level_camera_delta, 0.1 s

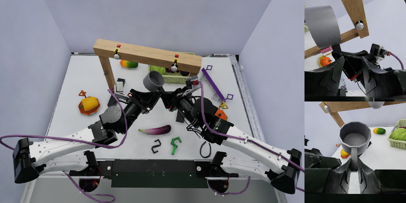R 53 624 407, -59 0 80, 72 46 53, 14. L 26 586 379, 57 -16 81, 22 -92 -33, 41. Camera 944, 1 86 51, 100 -1 0

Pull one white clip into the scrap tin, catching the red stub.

R528506514502501467486 L518507513486502533499
